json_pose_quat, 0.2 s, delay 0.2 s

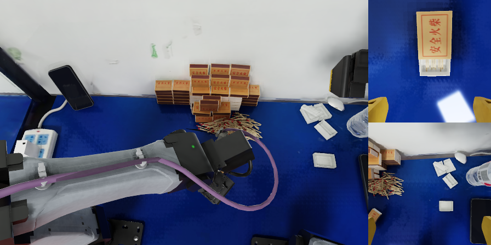R 272 -268 304, 48 1 -88, 0 -100 -1, 93. L 157 -15 57, 19 -12 -97, -59 -81 -1, 73. Camera 18 -7 630, 44 10 -89, 11 -99 -6
{"right": {"position": [0.272, -0.268, 0.304], "rotation": [0.006, -0.969, 0.001, -0.247], "gripper": 0.093}, "left": {"position": [0.157, -0.015, 0.057], "rotation": [0.030, 0.944, -0.309, 0.109], "gripper": 0.073}}

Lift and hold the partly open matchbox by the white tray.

{"left": {"position": [0.159, -0.019, 0.041], "rotation": [0.034, 0.944, -0.307, 0.117], "gripper": 0.072}}
